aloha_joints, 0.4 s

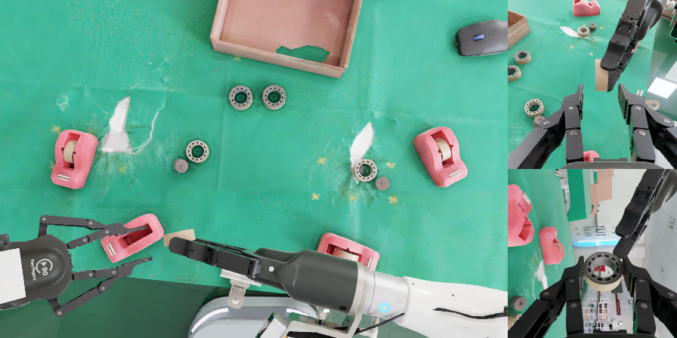R joints 55 -73 -28 27 -51 -82 -127, 373 107 172, 22 97 -6, 7 5 100, 42. L joints -77 34 56 -39 43 90 16, 375 158 198, 17 -86 -47, -97 -23 7, 37. Camera 451 2 709, 5 1 -100, 1 -100 -1
[-1.345, 0.596, 0.971, -0.672, 0.752, 1.575, 0.284, 0.36, 0.961, -1.272, -0.490, 0.467, -0.897, -1.426, -2.220, 0.41]

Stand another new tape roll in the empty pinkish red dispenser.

[-1.309, 0.638, 0.972, -0.740, 0.758, 1.483, 0.258, 0.03, 0.963, -1.267, -0.522, 0.467, -0.865, -1.419, -2.226, 0.31]
